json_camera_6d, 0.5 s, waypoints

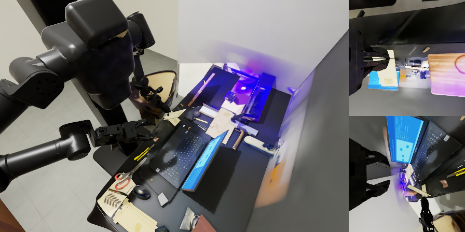R -95 63 746, 80 -8 60, -39 -82 42, 49. L -40 -32 1153, 75 66 -7, 29 -42 -86, 3. Camera 930, 1 -62 -78
{"right": {"position": [-0.095, 0.063, 0.746], "rotation": [-0.454, 0.569, 0.686, -0.395, -0.818, 0.418], "gripper": 0.049}, "left": {"position": [-0.040, -0.032, 1.153], "rotation": [0.596, -0.625, 0.504, 0.285, -0.422, -0.861], "gripper": 0.003}}

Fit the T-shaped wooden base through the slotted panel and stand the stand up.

{"right": {"position": [-0.095, 0.064, 0.746], "rotation": [-0.459, 0.569, 0.683, -0.391, -0.819, 0.419], "gripper": 0.050}, "left": {"position": [-0.039, -0.027, 1.159], "rotation": [0.597, -0.628, 0.499, 0.279, -0.421, -0.863], "gripper": 0.015}}
